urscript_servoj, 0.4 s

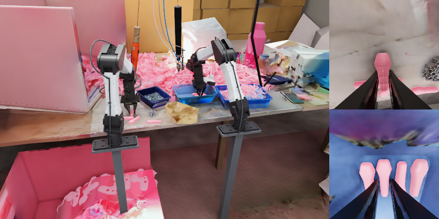R joints 14 125 93 -60 8 104, 394 -235 19, -1 -14 -99, -100 -1 1, 28. L joints -20 98 55 -47 2 -11, 257 208 20, -1 -5 -100, -16 -99 5, 24. Camera -950 274 727, 85 -18 -50, -20 -98 0
servoj([0.2425, 2.1803, 1.6191, -1.0517, 0.1388, 1.8066]) # right
rq_move(183) # right
servoj([-0.3490, 1.7030, 0.9512, -0.8152, 0.0432, -0.1930]) # left
rq_move(192) # left

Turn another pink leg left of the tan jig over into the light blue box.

servoj([0.2426, 2.1249, 1.6126, -1.0389, 0.1282, 1.8034]) # right
rq_move(184) # right
servoj([-0.3486, 1.6092, 0.9212, -0.7807, 0.0636, -0.2464]) # left
rq_move(255) # left
